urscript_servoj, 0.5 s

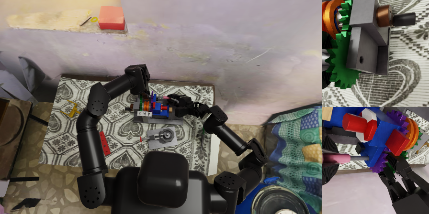R joints -37 -45 55 -104 7 10 30, 513 -23 89, 46 72 -52, 74 1 67, 17. L joints -101 19 -119 -66 -130 -36 67, 516 112 87, -23 -20 -95, 97 1 -23, 22. Camera 68 15 1243, 32 1 -95, 6 -100 1
servoj([-0.6493, -0.7807, 0.9646, -1.8235, 0.1159, 0.1752, 0.5294]) # right
rq_move(209) # right
servoj([-1.7622, 0.3293, -2.0743, -1.1588, -2.2747, -0.6269, 1.1713]) # left
rq_move(196) # left

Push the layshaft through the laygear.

servoj([-0.6677, -0.7376, 0.9749, -1.8298, 0.1062, 0.2298, 0.5558]) # right
rq_move(255) # right
rq_move(255) # left
